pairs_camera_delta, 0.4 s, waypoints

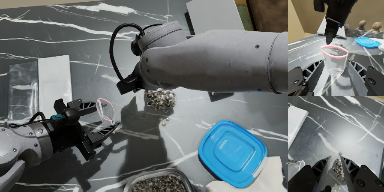R -3 -31 927, -17 14 98, 87 -44 22, 24. L -76 46 891, 76 -28 58, 56 75 -36, 51. Camera 859, 0 -44 -90

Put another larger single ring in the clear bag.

R: position x=+9 y=-1 z=+25 rotation rx=-0.3 ry=+2.7 rz=+4.9 grip=-1 | L: position x=+0 y=+0 z=+0 grip=-6
